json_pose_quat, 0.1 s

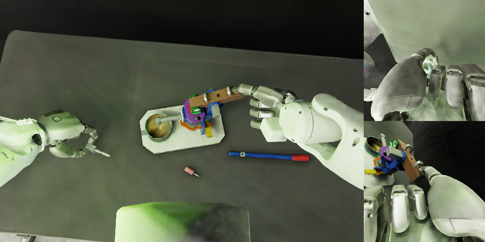R 489 -129 233, 33 89 -31, -5 34 94, 25, tips -50 -74 198, -48 -108 198, -29 -74 101, -9 -77 96, 10 -85 87. L 398 255 58, -21 -27 -94, 92 -39 -9, 14, tips -41 85 192, -42 107 192, -23 80 98, -2 81 92, 15 86 84. Camera 175 2 1053, 28 0 -96, 0 -100 0
{"right": {"position": [0.489, -0.129, 0.233], "rotation": [0.149, 0.075, 0.805, 0.569], "gripper": 0.025, "thumb": [-0.050, -0.074, 0.198], "index": [-0.048, -0.108, 0.198], "middle": [-0.029, -0.074, 0.101], "ring": [-0.009, -0.077, 0.096], "little": [0.010, -0.085, 0.087]}, "left": {"position": [0.398, 0.255, 0.058], "rotation": [0.054, 0.817, 0.550, -0.164], "gripper": 0.014, "thumb": [-0.041, 0.085, 0.192], "index": [-0.042, 0.107, 0.192], "middle": [-0.023, 0.080, 0.098], "ring": [-0.002, 0.081, 0.092], "little": [0.015, 0.086, 0.084]}}

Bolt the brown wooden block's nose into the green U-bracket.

{"right": {"gripper": 0.000, "middle": [-0.029, -0.073, 0.101]}, "left": {"position": [0.380, 0.220, 0.082], "rotation": [0.070, 0.737, 0.621, -0.258], "gripper": 0.000}}
